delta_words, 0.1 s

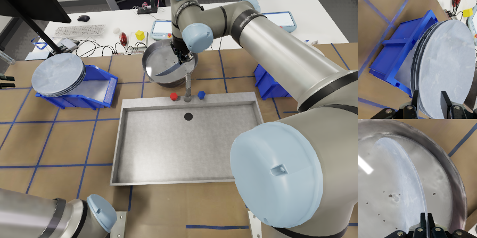R -18 508 531, -6 98 16, 66 16 -73, 5. L -731 439 385, 54 71 45, 57 -70 43, 31. Camera 687, -5 91 41, 100 6 0

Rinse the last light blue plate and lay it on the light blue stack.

R right 2 up 14 near 10 ccw 2 tipleft 2 close 5 L right 0 open 1
